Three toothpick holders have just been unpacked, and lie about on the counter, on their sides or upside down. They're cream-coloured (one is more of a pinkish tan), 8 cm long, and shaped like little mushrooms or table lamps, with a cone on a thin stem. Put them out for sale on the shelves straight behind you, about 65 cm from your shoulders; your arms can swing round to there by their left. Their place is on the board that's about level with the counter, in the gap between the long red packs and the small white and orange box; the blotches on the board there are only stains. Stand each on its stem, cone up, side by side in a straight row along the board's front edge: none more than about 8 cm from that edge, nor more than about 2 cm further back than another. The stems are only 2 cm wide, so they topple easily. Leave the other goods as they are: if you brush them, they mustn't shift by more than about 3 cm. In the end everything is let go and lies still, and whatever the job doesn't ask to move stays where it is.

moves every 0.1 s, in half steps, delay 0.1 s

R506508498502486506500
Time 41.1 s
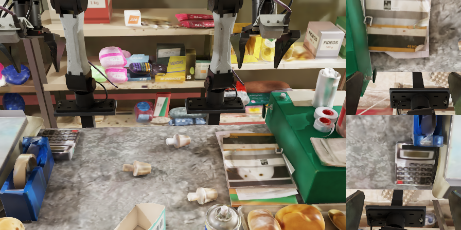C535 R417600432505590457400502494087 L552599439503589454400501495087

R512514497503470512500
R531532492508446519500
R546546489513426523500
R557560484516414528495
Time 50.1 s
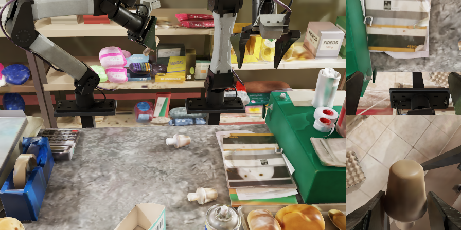C535 R481629541565559548565490425043 L552599439503589454400501495087

R505384700582458446490
R499382702584458450490
R492384699585458454490
R483380696587454457490
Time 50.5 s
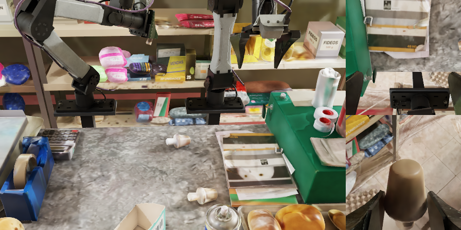C535 R481630568558537573579496439043 L552599439504589454400501495087

R478376692586452460490
R472374691586450463490
R471384686578450466490
R475370684576452467490
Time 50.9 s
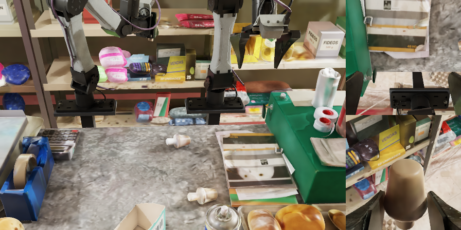C535 R479637596543521588590502456043 L552599439504589454400501495087

R486364653570462468490
R486380621557470474490
R482388571546478479490
R480392542540484484490
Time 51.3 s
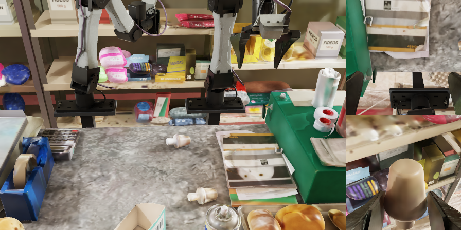C535 R481637617530505595595503470043 L552599439504589454400501495087

R478394524537488483490
R480398520535490484490
R480402520533490485490
R480406520532490486490
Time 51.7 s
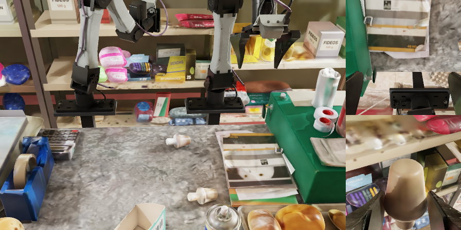C535 R480635619528501596596503472043 L552599439504589454400501495087

R482416517527492487490
R489430509522494490490
R497450502516498492490
R499462498513500494490
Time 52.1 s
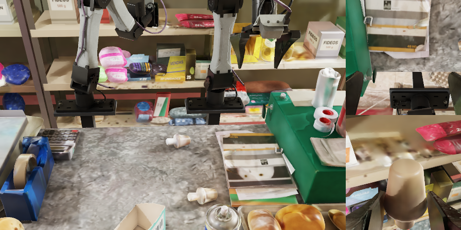C535 R478628622524492597597502476043 L552599439504589454400501495087

R501472497508500495490
R501480497
R501488497
R503490498
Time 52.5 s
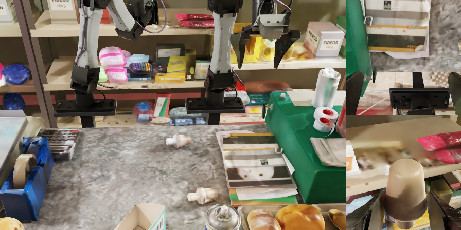C535 R478626622524488596597501476043 L552599439504589454400501495087

R503492498
R503494498
hold
hold
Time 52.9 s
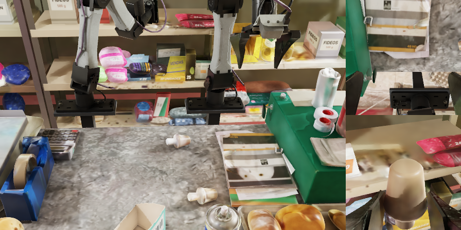C535 R478624622523487596597501477043 L552599439504589454400501495087

R502504499
R500504500
R500504500
R500504500
R502504499
R500504500
R500504500
R513508520500506500490
R528512539502510499490
R548530581502516499490
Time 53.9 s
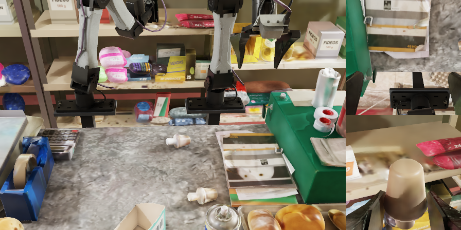C535 R478621623523484596597500477043 L552599439504589454400501495087

R563568614498522501490
R568600633493524504490
R569606634491526504490
R569600627491526504490
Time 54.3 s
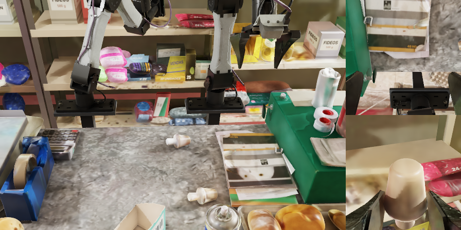C535 R486622642528478594596499472043 L552599439504589454400501495087

R566602622489526505490
R559610612487522506490
R554622608484518508490
R547634589483514507490
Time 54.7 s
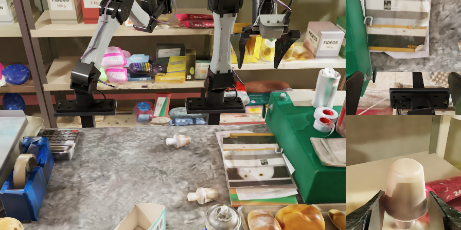C535 R495624662534472590593499464043 L552599439504589454400501495087

R539640575483510507490
R527646549481508508490
R519644536483506507490
R513630520483506507490
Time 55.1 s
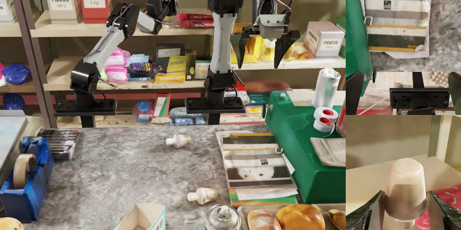C535 R500631674536471589593499463043 L552599439504589454400501495087

R509612513484506505490
R506596506484506505490
R505584504487506506490
R505582504487506506490
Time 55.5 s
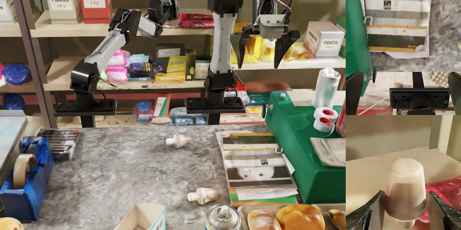C535 R501637676536472589593499462043 L552599439504589454400501495087

R504582502487506506490
R504588502486506504490
R504592502484506505490
R504584502486506504490
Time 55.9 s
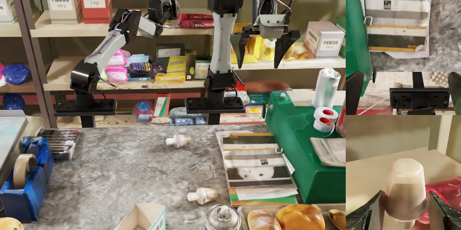C535 R501638676536472589592499462043 L552599439504589454400501495087

R501558502491504504490
R498524501
R500494500
R500484500
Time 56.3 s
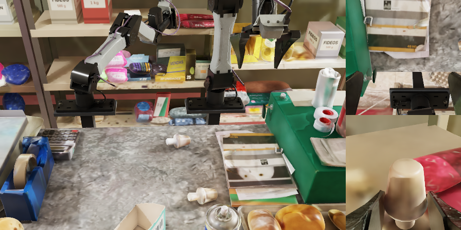C535 R501649676539479590592499460043 L552599439504589454400501495087

R502484499
R500484500
R500484500
R500484500
R500484500
R500486500
R500486500
R500488500
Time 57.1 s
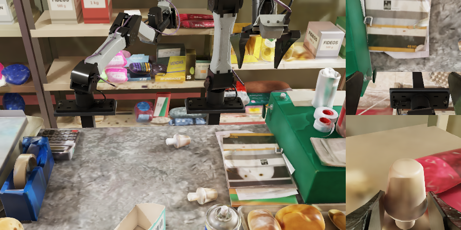C535 R501648676539479590592499460043 L552599439504589454400501495087

R500490500
R500490500
R500492500
R500492500
R499494498
R500494500
R499494498
R500496500
R500496500
hold
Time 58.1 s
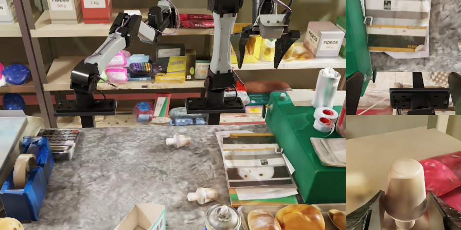C535 R501648676539478589592499460043 L552599439504589454400501495087

hold
R500502500
R500506500
R500510500
R500516500
R500520500
R500526500
R500532500
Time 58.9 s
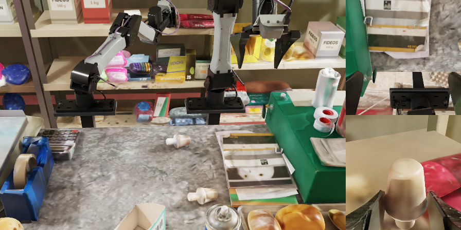C535 R501647676539477589592499460043 L552599439504589454400501495087

R500538500
R500544500
R500552500495500503490
R500556500492500503490
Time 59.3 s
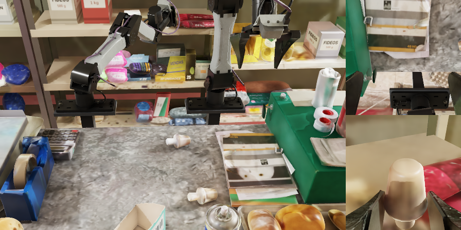C535 R501645676539475589592499460043 L552599439504589454400501495087

R500558500492500503490
R502558499492500503490
R500558500492500503490
R500558500492500503490
R500556500492500503490
R500552500492500503490
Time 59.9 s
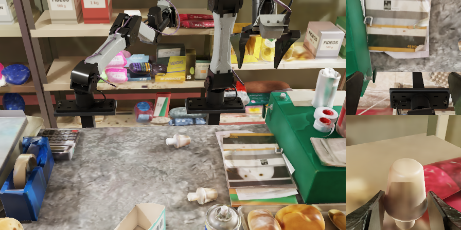C535 R501647676539475589592499460043 L552599439504589454400501495087

R500500500500500500490
R500500500
hold
hold
R500500500500500500514
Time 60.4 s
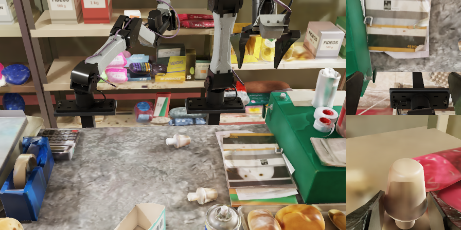C535 R501650676539476589592499460043 L552599439504589454400501495087

R500500500500500500511
R500500500500500500508
hold
hold
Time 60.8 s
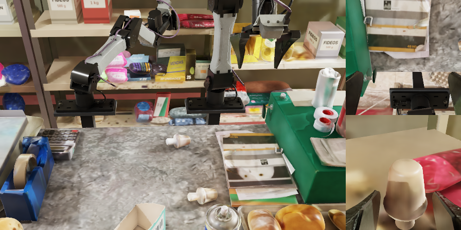C535 R501650676539475589592499460054 L552599439504589454400501495087

hold
R496492491502500499500
R492482481508500497500
R481478457506500498500
R472464439506500498500
R462436417500500500500
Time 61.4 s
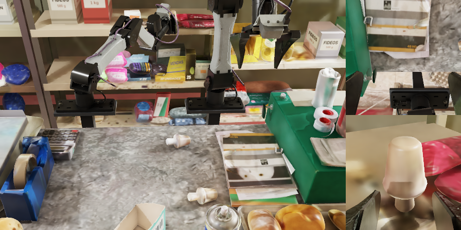C535 R500654672539475589591499459054 L552599439504589454400501495087

R456424404496500501500
R450406387489500505500
R448390376486500507500
R452384362484502508500
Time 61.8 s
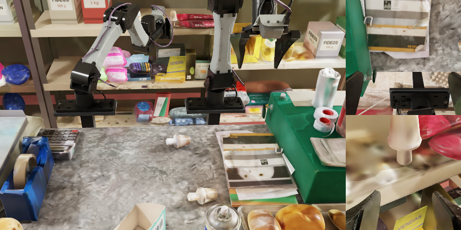C535 R492655655540489591591499460054 L552599439504589454400501495087

R460394352481504510500
R471426339473508513500
R479458330468510516500
R492484316463514520500
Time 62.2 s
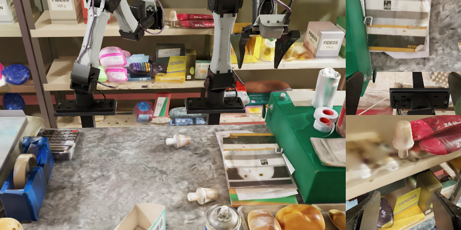C535 R484637634541496591591499459054 L552599439504589454400501495087

R495500310461518521500
R492510306458520523504
R486520304456520524500
R484532297452522525500
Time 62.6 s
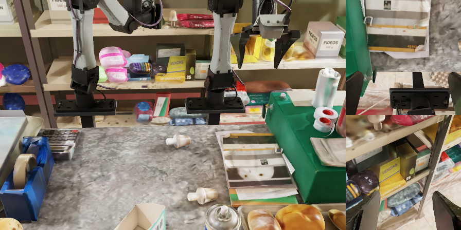C535 R485629606550510586587499450055 L552599439504589454400501495087

R479544293447524528500
R474554292444526532500
R469560288442528536500
R465566286440530537500
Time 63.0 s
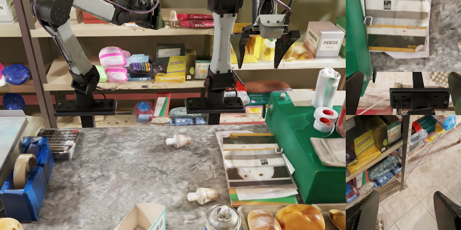C535 R486622578560525576579497438056 L552599439504589454400501495087

R462566288440532540500
R460554297443534540500
R461534303447536540500
R463528309450540540500
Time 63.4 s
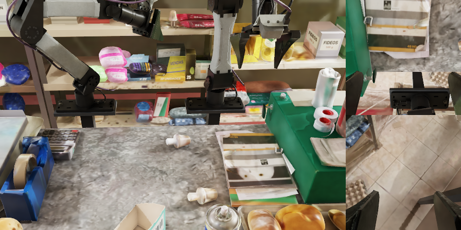C535 R486625548569548554565490425056 L552599439504589454400501495087

R461528310451542542500
R463534316453542545500
R469536317454542547500
R477540319457540547500
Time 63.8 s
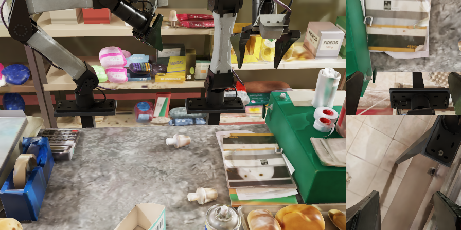C535 R488623519572565524545482413056 L552599439504589454400501495087

R484544322461540550500
R488544326467534548500
R495540331470528546500
R500536335475520543500
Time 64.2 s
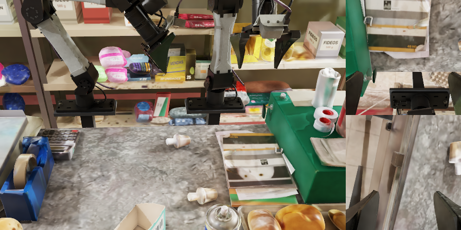C535 R493629491557582494527475407056 L552599439504589454400501495087

R506536341478512543500
R509538346481506541500
R509538350484500541500
R511538356488494539500
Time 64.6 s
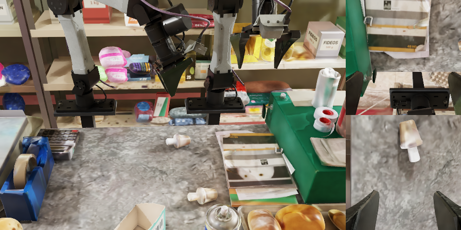C535 R500635463541589480521470407056 L552599439504589454400501495087

R515536359492490539500
R513540367495488539500
R510542374497486540500
R505548384502484539500
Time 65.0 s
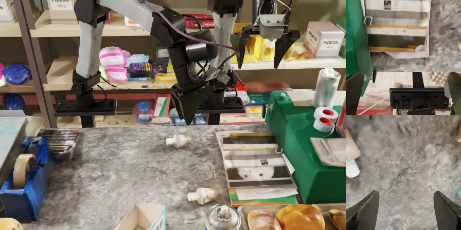C535 R511642437530592475527467410056 L552599439504589454400501495087

R502550391504484538500
R502554401506488534500
R501556413508490531500
R494548439508494526500
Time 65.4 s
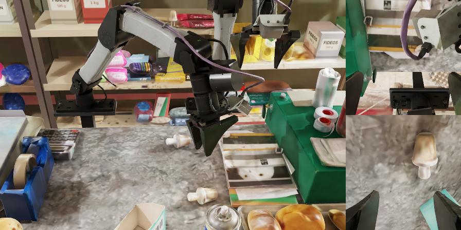C535 R522650414524593473535465413056 L552599439504589454400501495087

R488540460508498519500
R470524491509500518500
R462512508509502518500
R454508518510502519500
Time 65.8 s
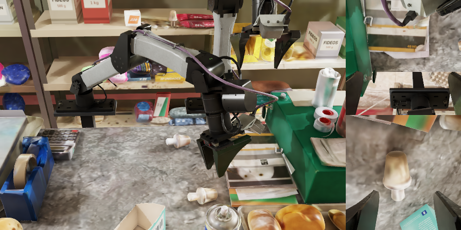C535 R528655405524593471537464414056 L552599439504589454400501495087

R456508517512502518500
R456512517512502518500
R456514517512502518500
R457516519511502517500
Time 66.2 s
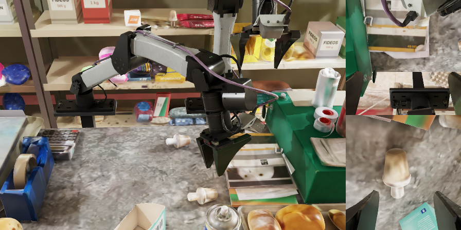C535 R527654405523593472537465414057 L552599439504589454400501495087

R467512515509502513500
R476510511507502510500
R483508511504500507500
R491506508
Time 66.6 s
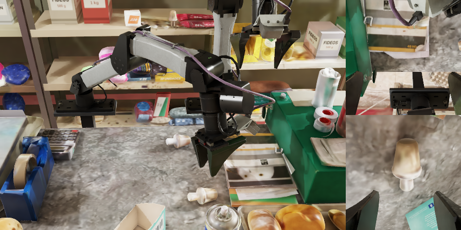C535 R523655406518595475538470413057 L552599439504589454400501495087

R496504505
R502490499
R505484497
R505484497
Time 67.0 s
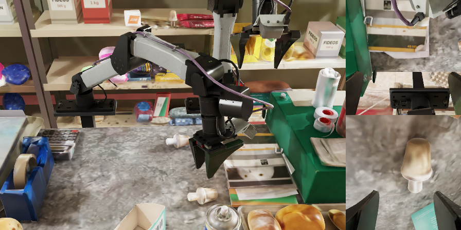C535 R521658407515596477539473412057 L552599439504589454400501495087

R505486497
R505486497
R503484498
R503484498
R503484498
R503486498
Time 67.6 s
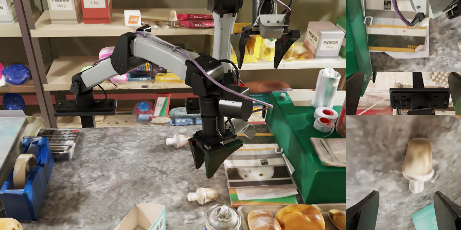C535 R521658407514596477539473412057 L552599439504589454400501495087

R505490497
R503498498
R503500498
R503502498
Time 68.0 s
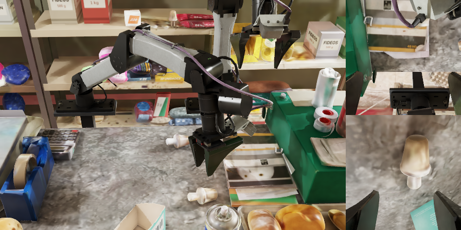C535 R521656407515596477539472412057 L552599439504589454400501495087

R502504489
R500508478
R496522464498500497500
R494538454
R493562457500502500500
R497580466
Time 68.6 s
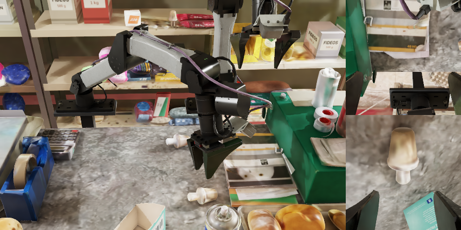C535 R520655402518595473537468413057 L552599439504589454400501495087

R503592479506500506500
R505604489509500506500
R504602495510500508500
R502590496509500506500
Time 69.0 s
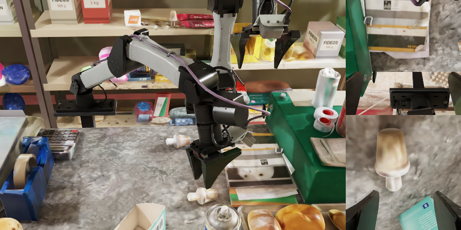C535 R520659398518594472536467413057 L552599439504589454400501495087

R501578497509500506500
R499574498509500506500
R497572502509500506500
R498566501509500506500
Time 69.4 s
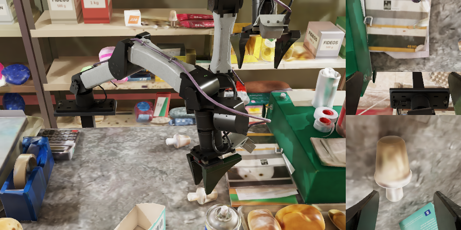C535 R520662397518594472536467413057 L552599439504589454400501495087

R498562504509500506500
R498560504509498506500
R498558504509498506500
R498558504509500506500
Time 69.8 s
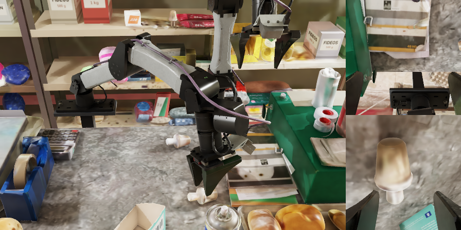C535 R520664397517594472537468413057 L552599439504589454400501495087

R498552504508500504500
R499532503
R504506499
R504496499
